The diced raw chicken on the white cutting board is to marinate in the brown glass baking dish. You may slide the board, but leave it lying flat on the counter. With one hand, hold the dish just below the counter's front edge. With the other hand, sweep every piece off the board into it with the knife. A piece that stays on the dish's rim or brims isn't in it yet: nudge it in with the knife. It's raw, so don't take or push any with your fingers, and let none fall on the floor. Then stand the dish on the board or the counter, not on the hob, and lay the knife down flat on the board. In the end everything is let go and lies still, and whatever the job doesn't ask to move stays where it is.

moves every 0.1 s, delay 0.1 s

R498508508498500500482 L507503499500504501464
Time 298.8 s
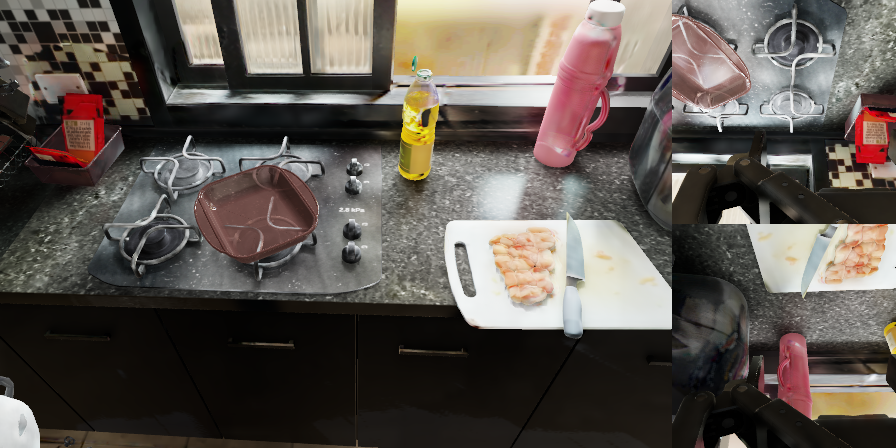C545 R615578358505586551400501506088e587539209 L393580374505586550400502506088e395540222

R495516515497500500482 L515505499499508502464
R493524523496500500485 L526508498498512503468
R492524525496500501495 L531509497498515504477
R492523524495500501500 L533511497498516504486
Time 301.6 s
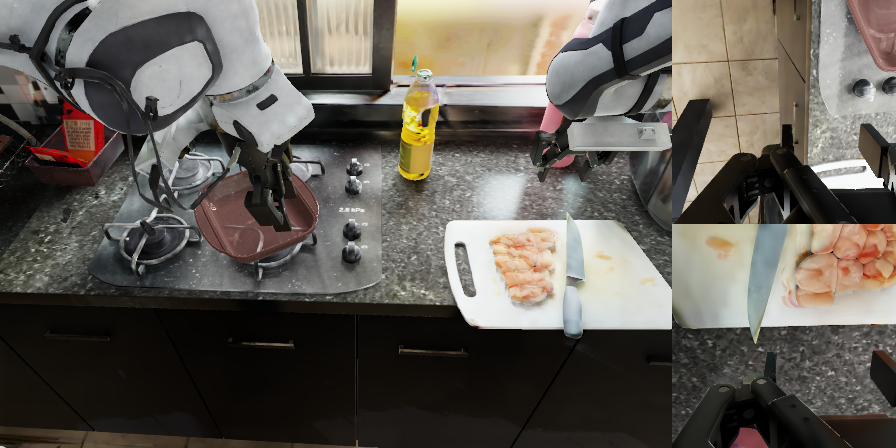C545 R596645420501600507400500503070e597522311 L480610365513598511511488599052e390512276

R493526520496500500500 L532511499497516505500
R494528517496500500500 L532510498497516505500
R495529517496500500500 L532509497497516504500
R497532513 L533509497498516504500
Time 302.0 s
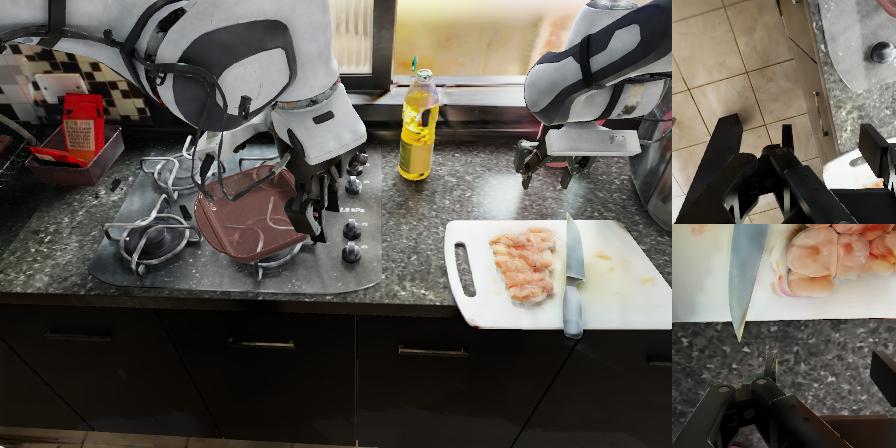C545 R594657427500600502400500503070e597531323 L492615364508600505535492593052e402511286

R498530509 L531510498498515504500
R499519504 L520506499499509503500
R500515502 L515504499499507502500
R500515501 L513503498499508502500
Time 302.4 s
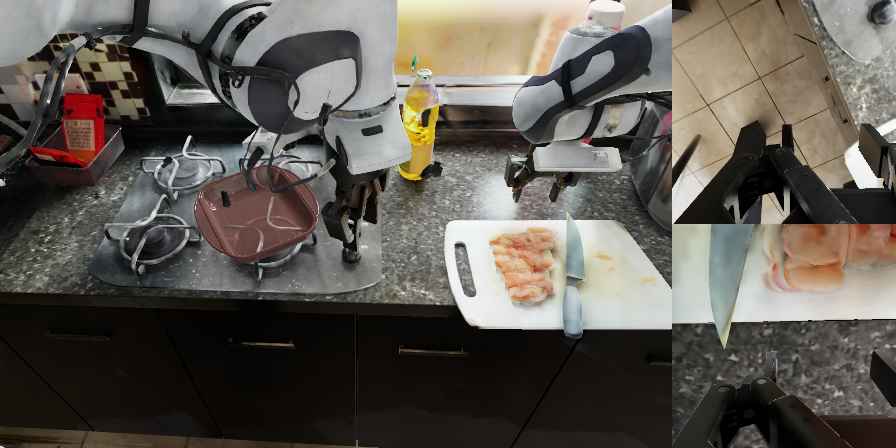C545 R593667430500600500400500503070e597538330 L503618363504600502551496586052e412512292

R500519501 L516505498498507502500
R500517502 L515506500498506502500
R500507502 L507501500499503501500
R500505501 L504499499500502501500
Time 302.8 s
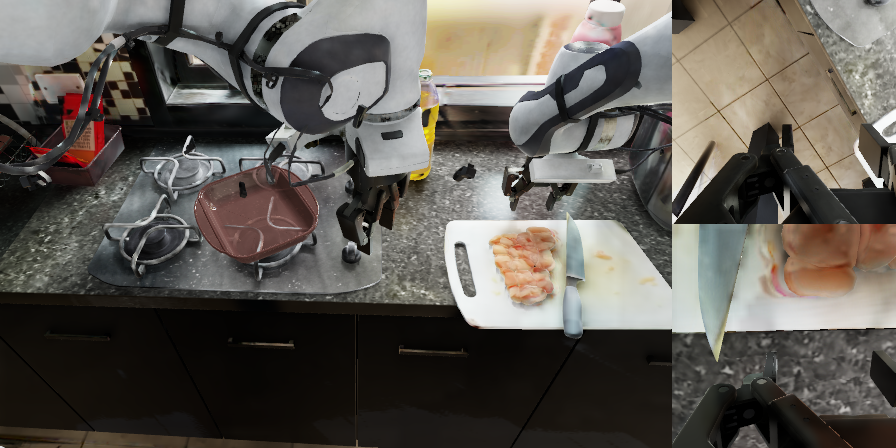C545 R593674430500600501400500503070e597540333 L508620363501600500559499581052e417513295

R500507500 L504500498
R500509500 L505502499500502501500
R500509501 L505502500499502501500
R500507501 L505502500499503501500
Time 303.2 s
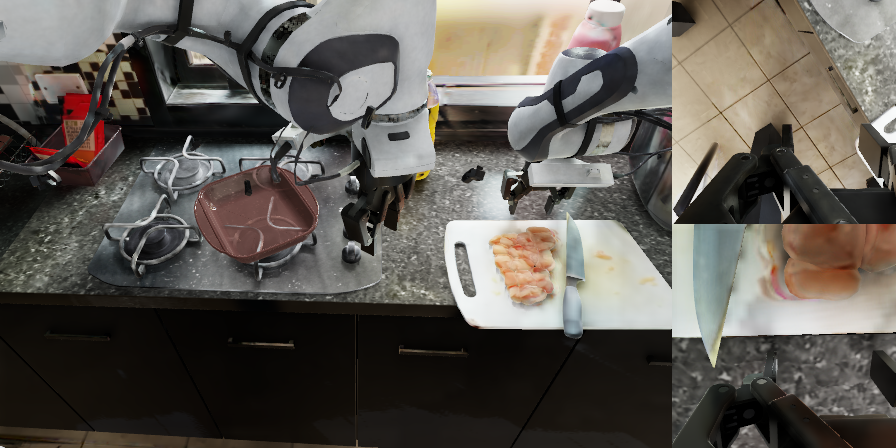C545 R593676430500600500400500503070e597542334 L509621362501600500561499579052e418513295

R499508501 L505500500
R500506501 L504500499
R500503501 L502500499
hold
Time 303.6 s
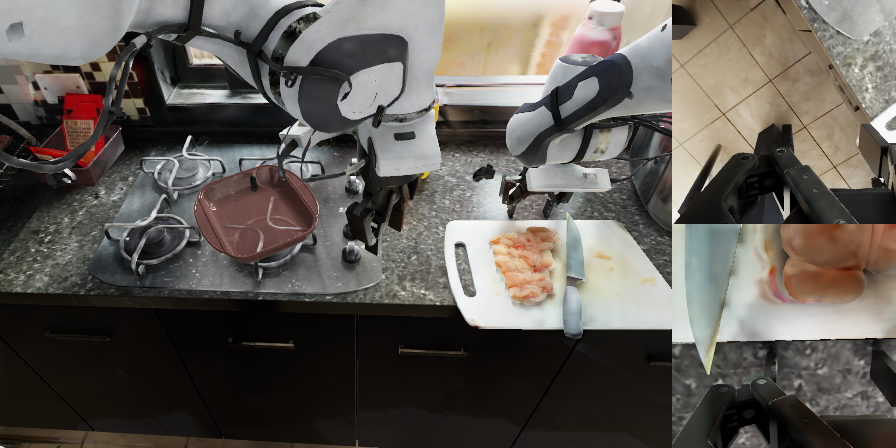C545 R593678430500600501400500503070e597543335 L511621363500600500563500578052e420514296

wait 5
R500502500
R500503500
R500504500
R500504501
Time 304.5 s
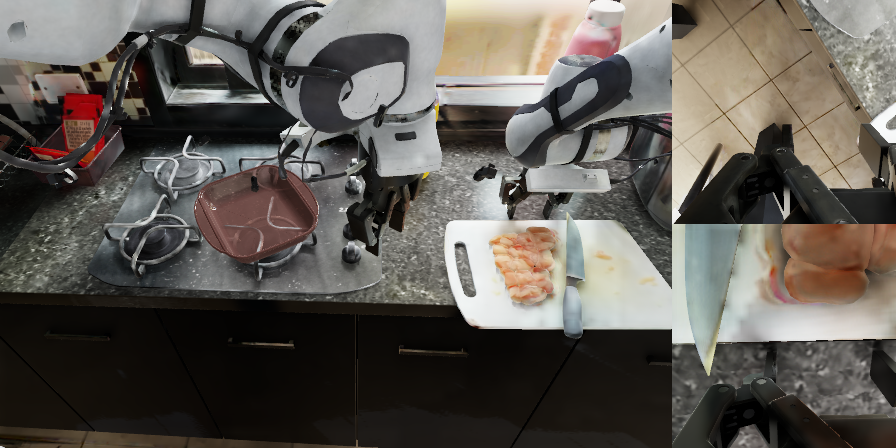C545 R593679430500600500400500503070e597543335 L511621362500600500563500578052e420514296

R500506501
R500500500
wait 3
R500500496
R500499493
R500499491
R501499493
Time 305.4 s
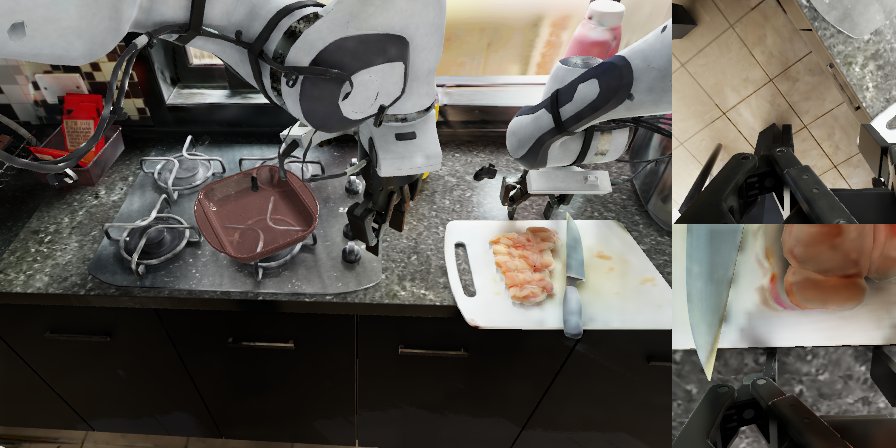C545 R593679428500600500400500503070e597542334 L511621362500600499563500578052e420514296

R501499493
R501499489500501500500
R501500486
R501500487499502500500
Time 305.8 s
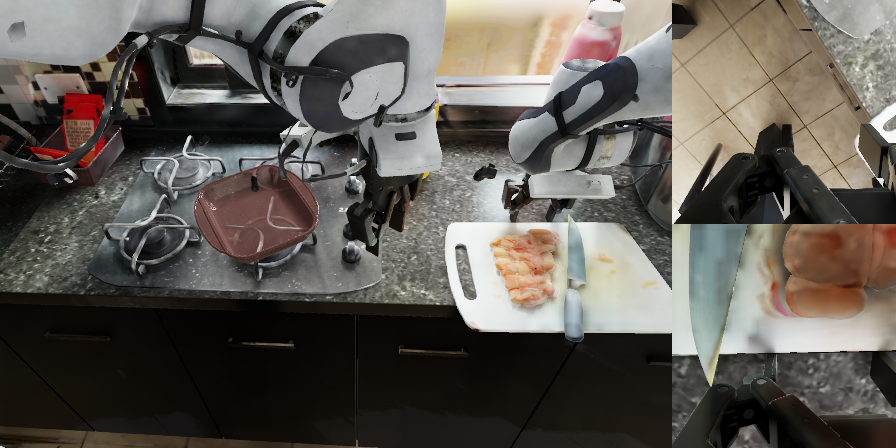C545 R593679425500600501400500504070e597541333 L511621362500600499563500578052e420514296

R500500489
R500499491
R500499492
R500499494
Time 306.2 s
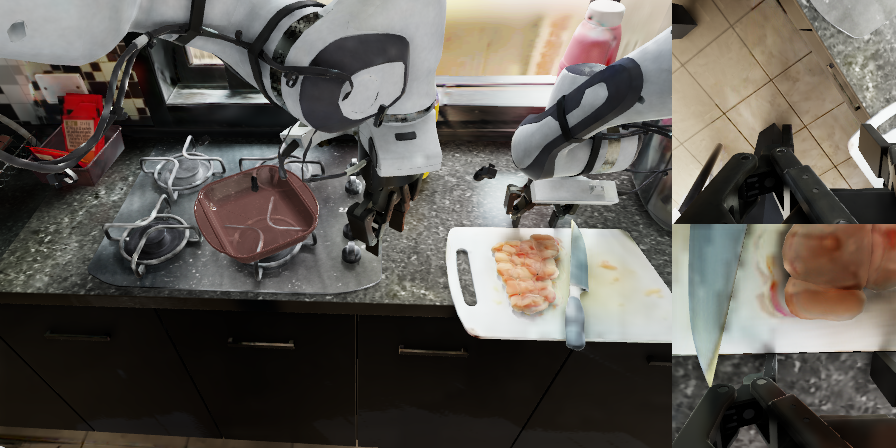C545 R593679422501600500400501505070e597539331 L511621362500600499563500578052e420514296

R500491498
R500484501
R500479501
R499481500
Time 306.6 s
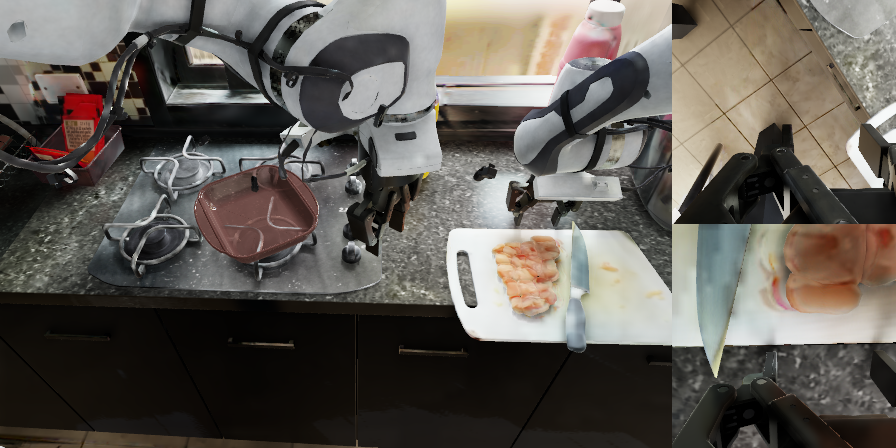C545 R594675422501600500400501505070e596537329 L511621362500600499563500578052e420514296

R499490499
R499496499
hold
hold
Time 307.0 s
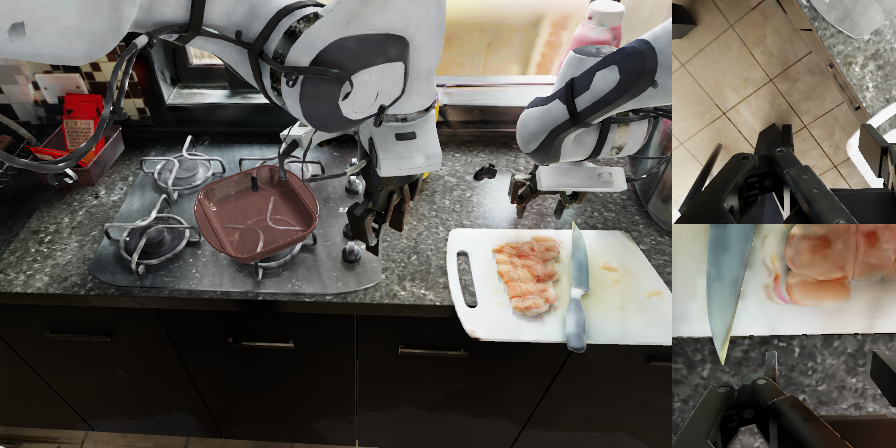C545 R594671421501600500400501505070e596535327 L511621362500600499563500578052e420514296

hold
R500489500500500501476 L510504500501505500500
R502478500500500501476 L520508499502509500500
R503466499500500500480 L526512499502510501500
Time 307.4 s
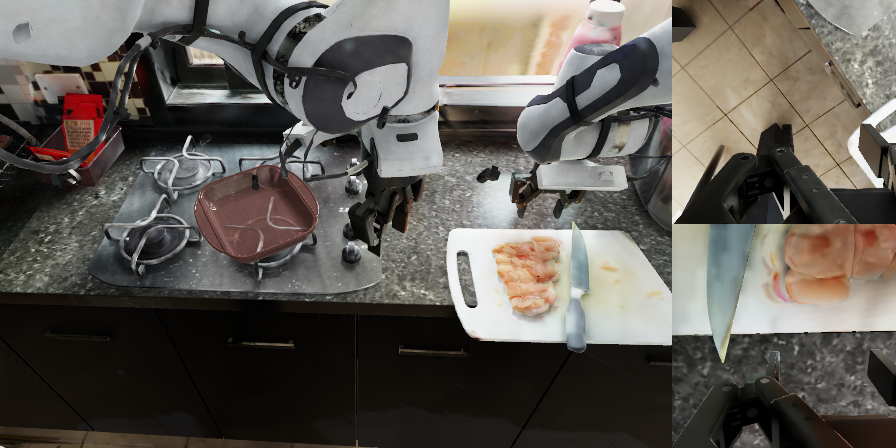C545 R594669422500600500400500505062e596534326 L513622362500600500566500575052e421514297

R503463497500500500490 L523511500502509501500
R502467497 L520508502502508500500
R503468498 L520507501502509500500
R504467499 L521509500502509501500
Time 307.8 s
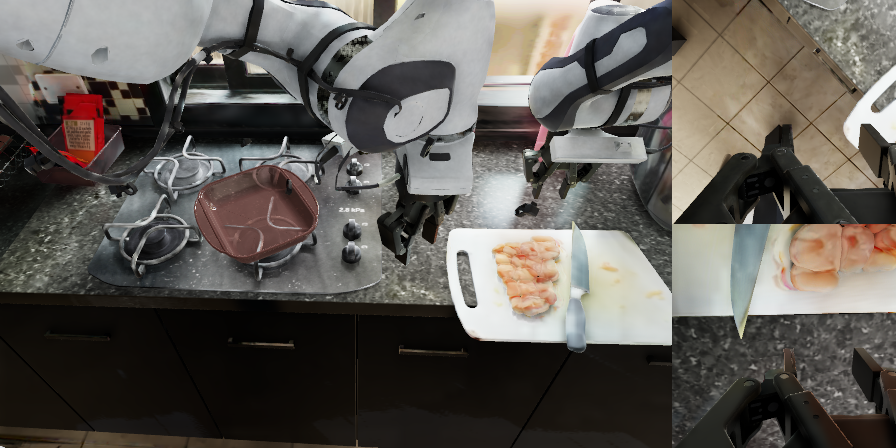C545 R595655422501600501400501506046e597528319 L523626361500600502576499565052e429517300

R503465499 L521509500502509501500
R503464498 L521509500503509500500
R503465498 L521508500503509500500
R503466498 L521508500502508501500
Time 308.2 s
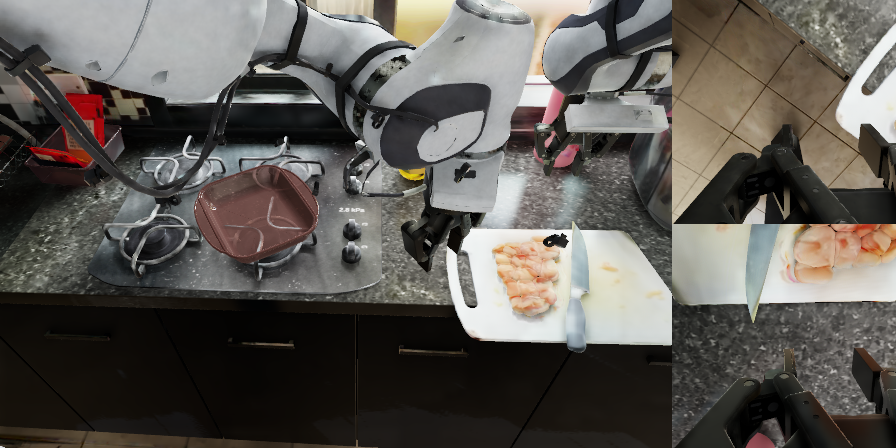C545 R597640421501600501400500506046e597523313 L531630361500600505584498554052e435520302

R503465499 L523509501502509501500
R503465499 L524510501502510501500
R503471499 L521508500502508500500
R502477498 L524509500502510500500
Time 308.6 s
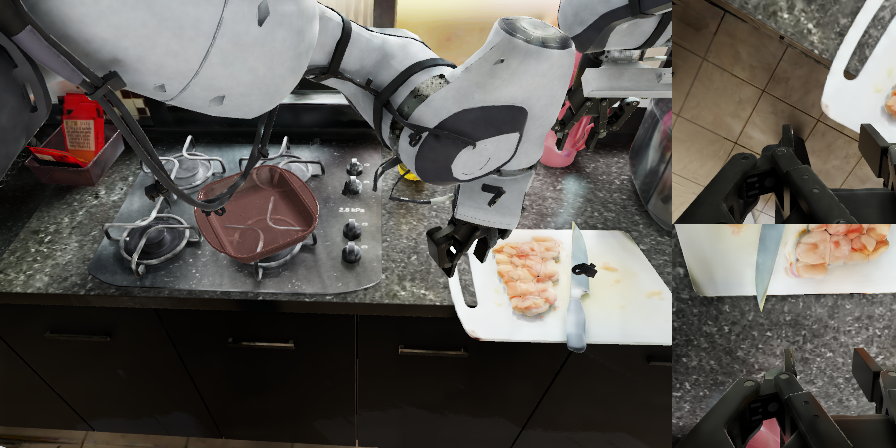C545 R598626421500600501400500505046e597520308 L541634360499600507591498542052e442524304

R502482499 L528511500503512500500
R501488499 L533514499503513501500
R501495499 L534514499503513501500
L533512501503513501500
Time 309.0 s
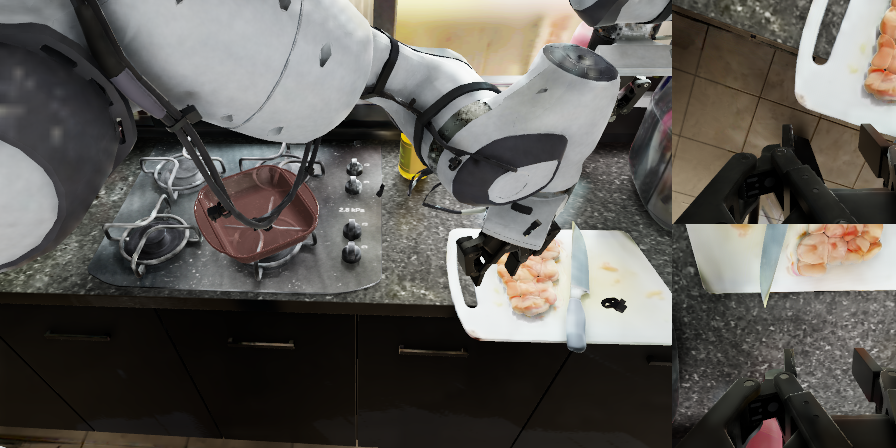C545 R599619421500600501400500505046e597519305 L552639359500599510597497525052e450530307

L531511501503513501500
L532513500503513501500
L532513500503513501500
L532512500503513501500
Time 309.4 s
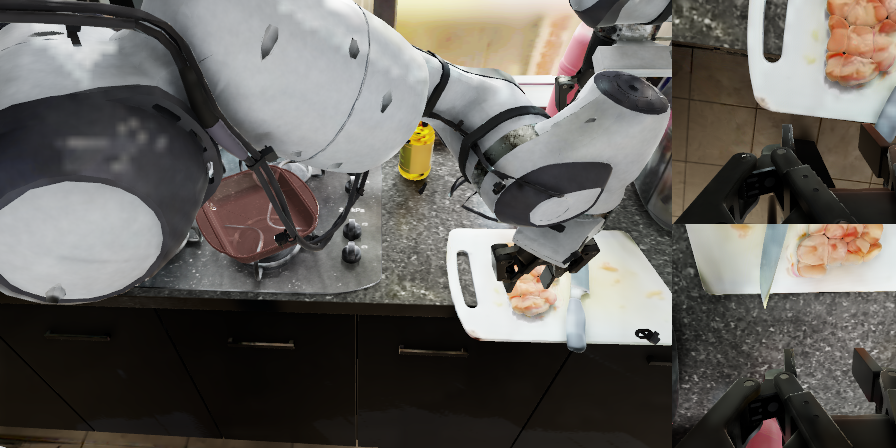C545 R599620421500600500400500505046e597519305 L566645359502599514600497506052e459539309

L533512499503513501500
L533512499503513501500
L531511500503512501500
L520506501502508500500
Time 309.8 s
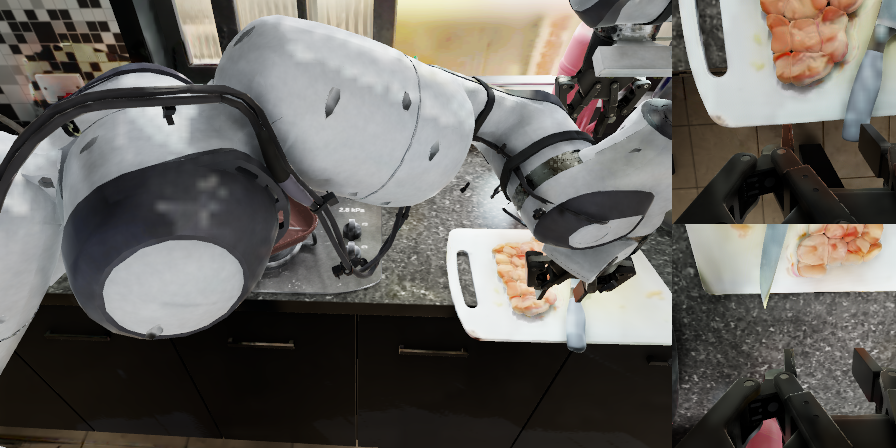C545 R599620421500600501400500505046e597519305 L579650358504599517599499486052e467550311

L515504501501506500500
L514504501501507500500
L517506500502506500500
L514506500502505500500
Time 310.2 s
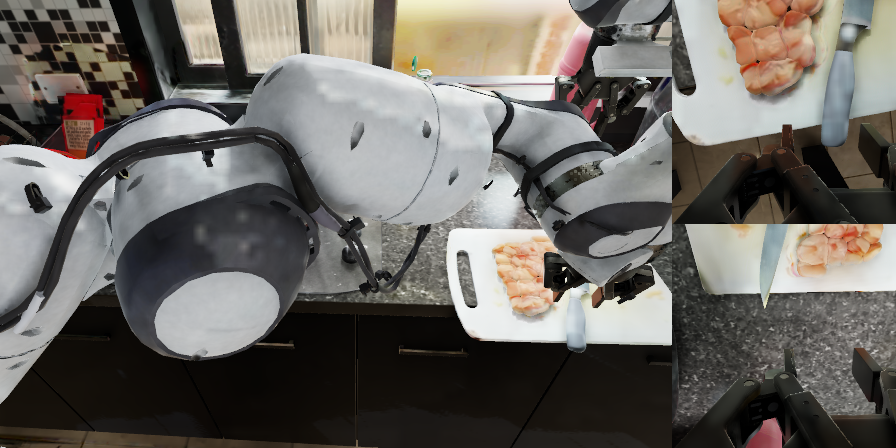C545 R599620421500600501400500505046e597519305 L585653358506598518597499476052e471557311

L509501500501504501500
L507500501501503501500
L507502501501503500500
L508503499501503500500
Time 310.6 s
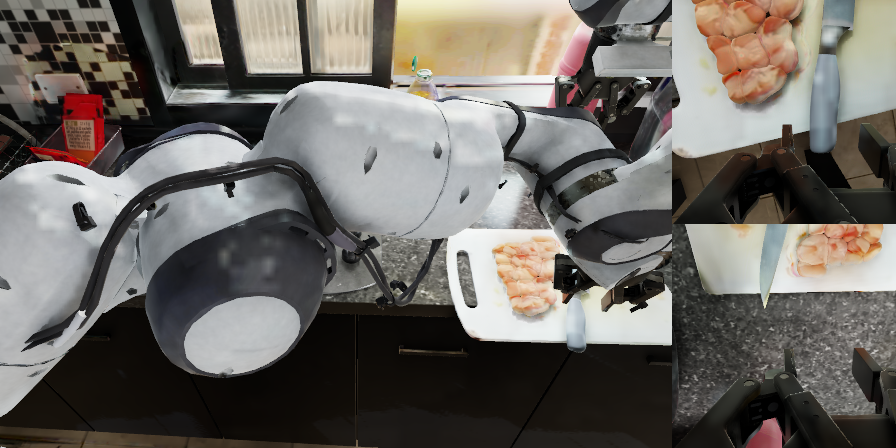C545 R599620421500600501400500505046e597519305 L589655358506598518596500471052e474563311

L508502500501503500500
L508501501
L505501500501502500500
L502500500
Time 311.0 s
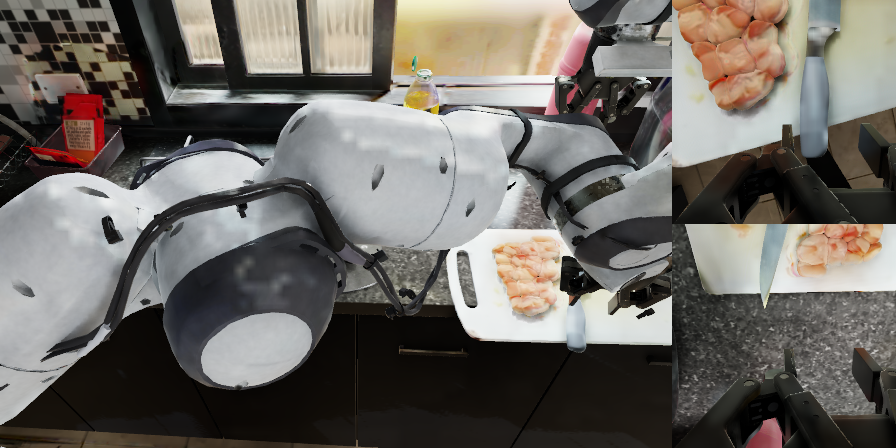C545 R599620421500600501400500505046e597519305 L592656358506598519595500468052e475566311

hold
hold
hold
hold
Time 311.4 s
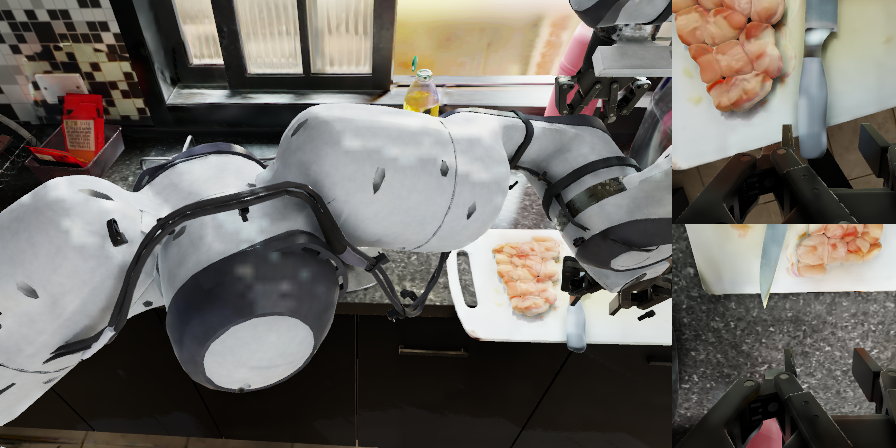C545 R599620421500600501400500505046e597519305 L592656358507598519594500467052e475567311

hold
hold
hold
hold
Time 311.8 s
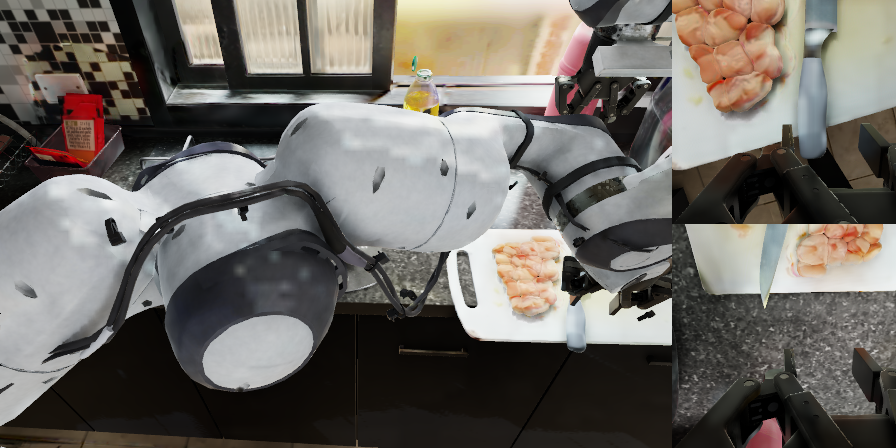C545 R599620421500600500400500505046e597519305 L592656358507598519594500467052e475566311

L498507494
L496515488
L494522483500501500500
L494523483
L496525491500501500500
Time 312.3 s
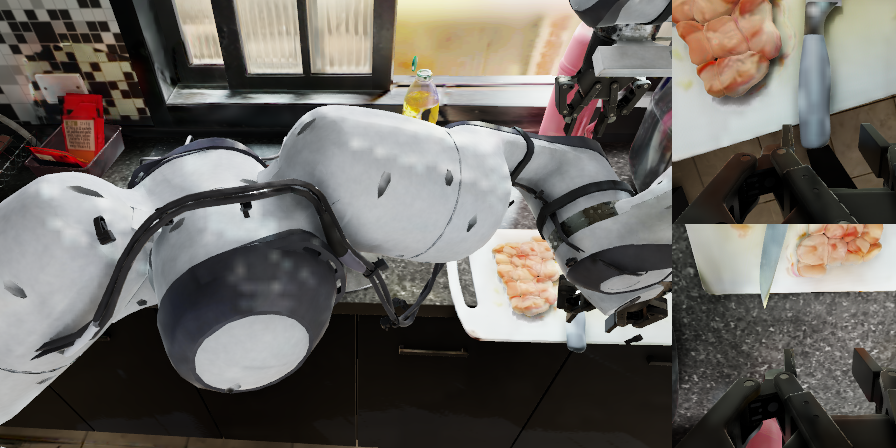C545 R599620421500600500400500505046e597519305 L590662352507598519594500466052e475565310

L499528499
L502526505
L503522505
L503509503
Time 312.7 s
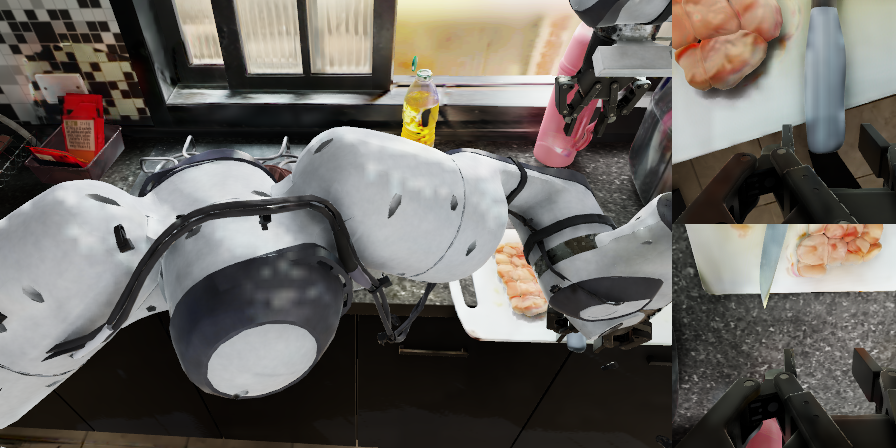C545 R599620421500600500400500505046e597519305 L590673351507598519594500465052e476568311

L502501502
L501498501501500500460
L500500501501500500460
L500501500500500500460
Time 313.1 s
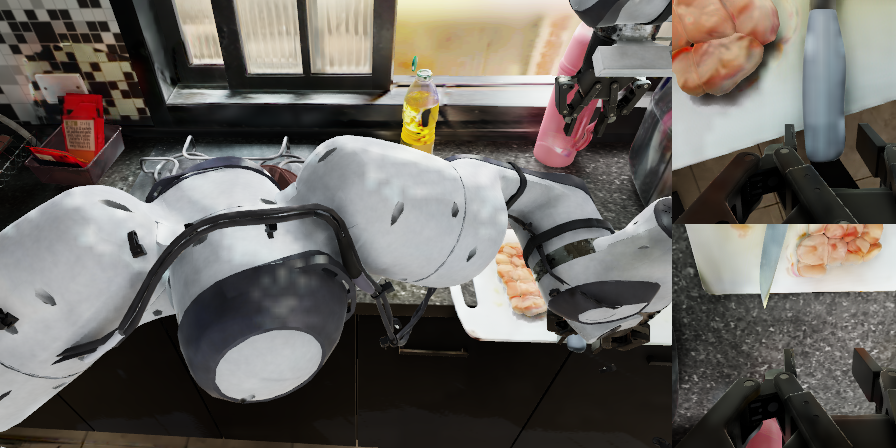C545 R599620421500600500400500505046e597519305 L590674352507598519594500465044e477570311

L500500501500500500461
L500500501500500500470
L500500500500501500471
L500492500500500500471
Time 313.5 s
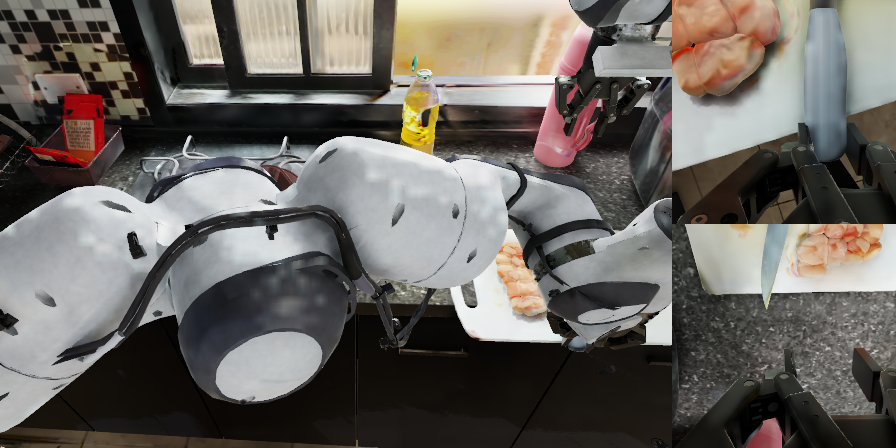C545 R599620421500600500400500505046e597519305 L590674352507598519594500465030e477570311

L500485500500500500471
L500477500
L499476499
L499481499
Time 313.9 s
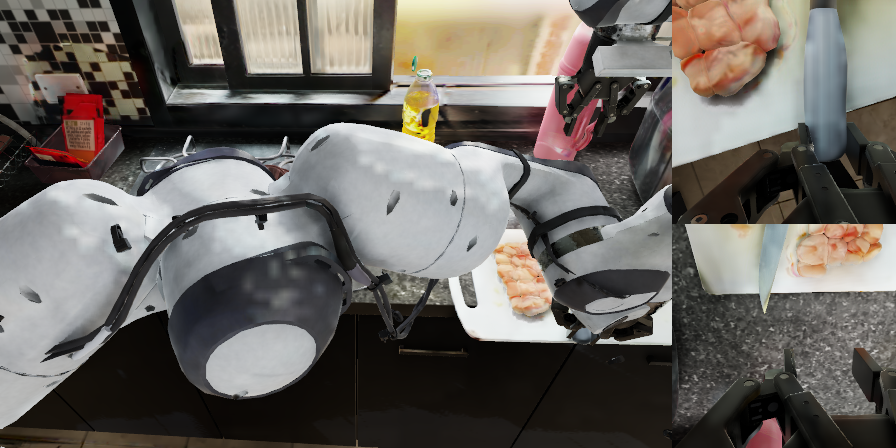C545 R599620421500600500400500505046e597519305 L590668352507598520594500465030e476567310

L499486499
L500493500
L500498499
hold
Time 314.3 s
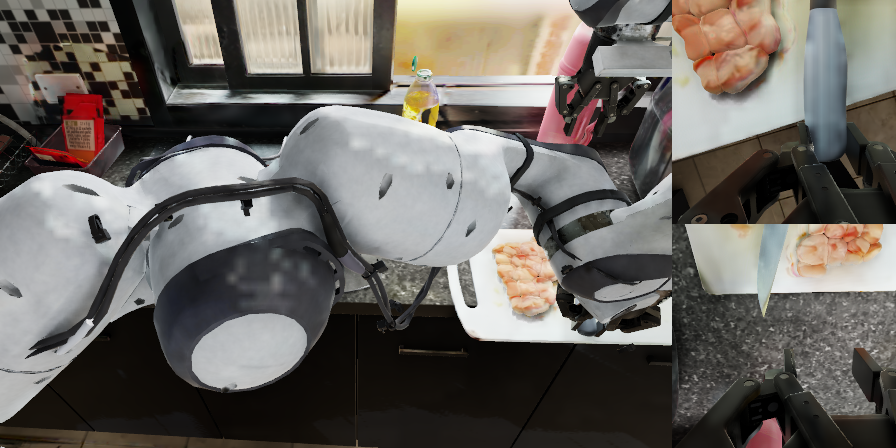C545 R599620421500600500400500505046e597519305 L590663352507598520594500465030e475564310

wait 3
L494488501500496500490
L487477502500492500490
L477470504500487500490
L472474505500484500490
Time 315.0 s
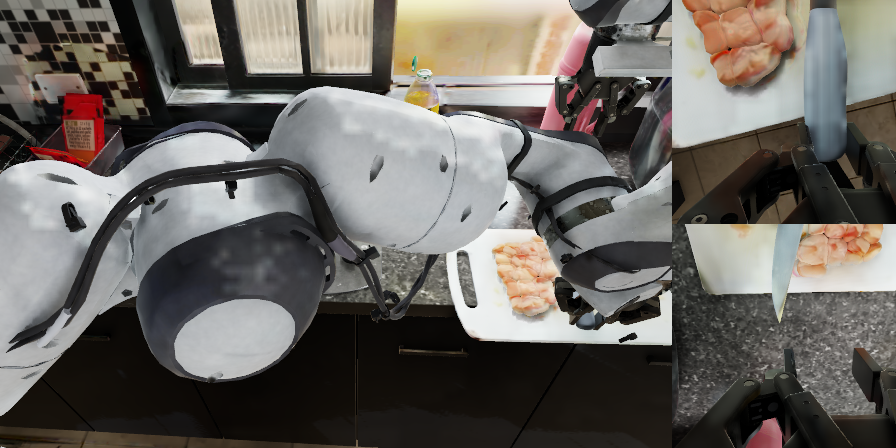C545 R599620421500600500400500505046e597519305 L587657353506598520596500473030e473560310

L481489503500490500490
L480494503500489500490
L475494505500484500490
L466491509501481501490
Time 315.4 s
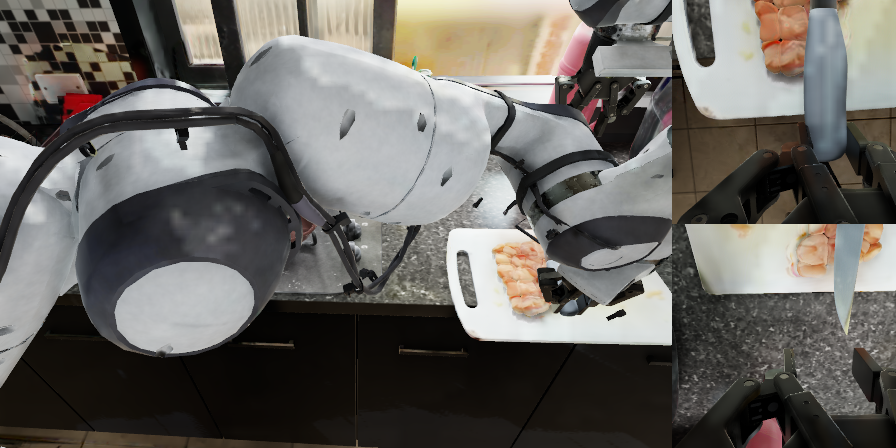C545 R599620421500600500400500505046e597519305 L578652354502598520600500492030e468550309

L467489508501481500490
L467494506500481500490
L467495507500481500490
L468493508500482500490
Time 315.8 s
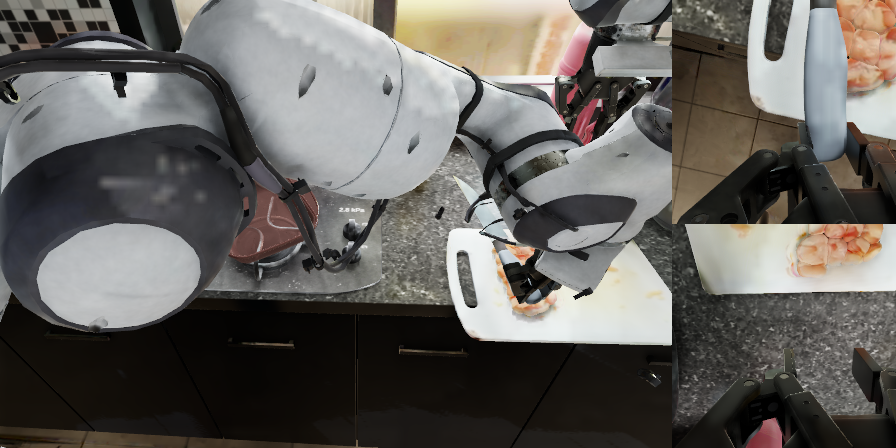C545 R599620421500600500400500505046e597519305 L565648358495598520598500521030e462542308

L468493507500482500490
L468493506500481500490
L467493507500481500490
L467493507500481500490
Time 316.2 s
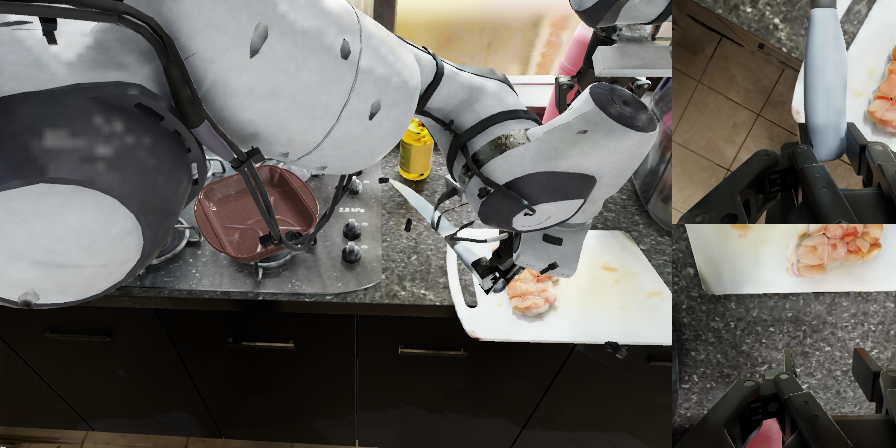C545 R599620421500600500400500505046e597519305 L552645361490598518588500547030e456535307

L467493507500481500490
L468493507500481500490
L468492507500481501490
L468493507500481501490
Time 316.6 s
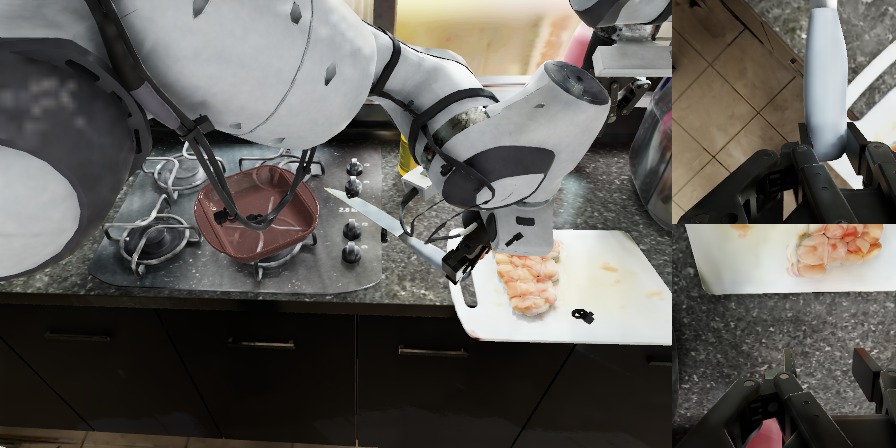C545 R599620421500600500400500505046e597519305 L538642365486598514572500570030e450530306

L470493507500482500490
R490501497500500502500 L472494508499482500490
R480501494500501505500 L473494508498481501490
R471501491501501507500 L477495510497481501490
